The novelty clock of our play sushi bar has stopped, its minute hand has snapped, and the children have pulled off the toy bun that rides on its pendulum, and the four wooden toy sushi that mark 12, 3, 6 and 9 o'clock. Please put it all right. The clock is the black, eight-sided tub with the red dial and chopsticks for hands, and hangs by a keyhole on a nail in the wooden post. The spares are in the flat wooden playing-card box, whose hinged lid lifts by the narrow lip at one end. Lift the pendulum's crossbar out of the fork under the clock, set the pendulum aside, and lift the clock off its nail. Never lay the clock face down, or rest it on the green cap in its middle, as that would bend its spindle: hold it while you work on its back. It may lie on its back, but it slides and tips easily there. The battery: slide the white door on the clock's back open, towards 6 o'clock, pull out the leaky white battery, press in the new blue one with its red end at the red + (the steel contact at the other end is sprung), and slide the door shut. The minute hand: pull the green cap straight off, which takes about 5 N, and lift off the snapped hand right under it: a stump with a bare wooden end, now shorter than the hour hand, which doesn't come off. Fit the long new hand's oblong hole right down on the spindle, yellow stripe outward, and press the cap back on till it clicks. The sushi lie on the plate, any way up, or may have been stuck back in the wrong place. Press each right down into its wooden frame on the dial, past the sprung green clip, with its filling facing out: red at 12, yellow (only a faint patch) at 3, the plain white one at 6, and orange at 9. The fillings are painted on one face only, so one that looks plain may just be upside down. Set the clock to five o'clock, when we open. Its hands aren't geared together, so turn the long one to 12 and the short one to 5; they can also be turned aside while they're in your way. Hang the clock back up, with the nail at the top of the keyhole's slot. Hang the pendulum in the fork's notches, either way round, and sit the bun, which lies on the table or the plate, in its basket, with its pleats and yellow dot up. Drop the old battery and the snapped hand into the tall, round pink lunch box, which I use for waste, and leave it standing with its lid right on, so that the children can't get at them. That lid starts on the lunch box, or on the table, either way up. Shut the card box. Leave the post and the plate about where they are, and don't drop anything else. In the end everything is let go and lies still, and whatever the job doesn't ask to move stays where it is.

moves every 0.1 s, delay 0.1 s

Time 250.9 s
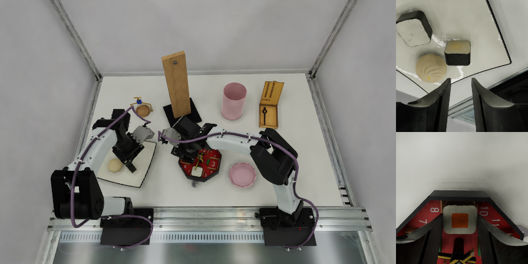C560 R479732351451587512524500597041 L422723343506600505569499428027

R503512497
R503512497
R504512497
R504512497
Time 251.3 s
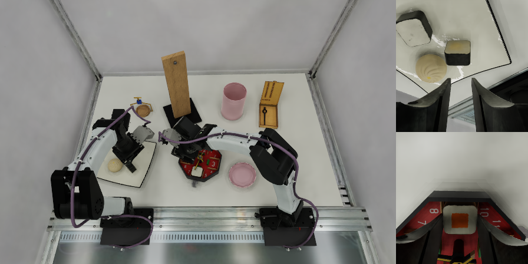C560 R479733351451586512524500597041 L422723343506600505569499428027

R505512497
R505512497
R505512497
R505512496
R505512496
R505512496
R505512497
R505512496
R505512496
R505512497
R505512496
R505512496
R505512496
R505512496
R505512496499500499514
R505512496499500499510
R505512496499500499509
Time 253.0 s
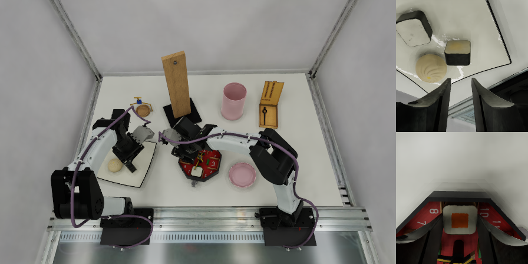C560 R479733351450586513524500597046 L422723343506600505569499428027

R506511496
R507511495
R508510495498500497500
R508510494498500497500
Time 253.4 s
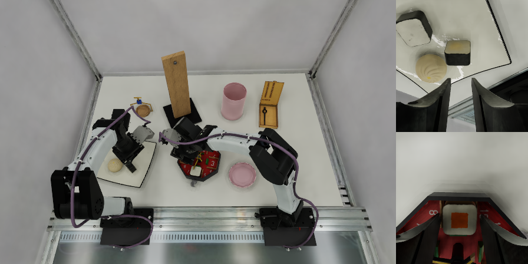C560 R478733352449585513524500597050 L422723343506600505569499428027

R509510494498500497500
R509509494498500496500
R510509494497500496500
R505502497499500497500
